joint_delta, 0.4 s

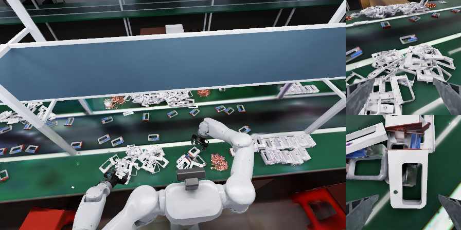R joints -10 -59 -22 -61 19 -20 66, 438 -143 65, -22 27 -94, 75 67 2, 82. L joints 12 41 26 -119 -60 -5 -28, 258 397 195, 76 -33 -57, -40 -92 0, 83. Camera -124 74 1224, 62 -4 -78, -9 -100 -2

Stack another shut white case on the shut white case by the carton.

R480493496508487496472501
